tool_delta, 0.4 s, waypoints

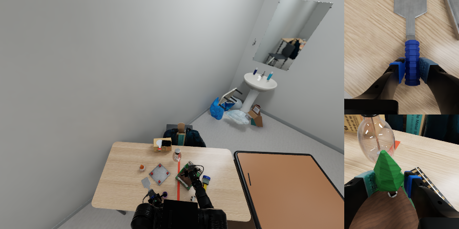R 152 1113 472, -26 42 87, 96 -1 29, 37. L -122 1171 259, -33 78 52, 84 0 54, 20. Camera 1195, 2 72 70, 100 -2 0

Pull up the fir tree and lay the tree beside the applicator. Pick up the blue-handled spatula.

R526514465499488500463 L500500500500500500481
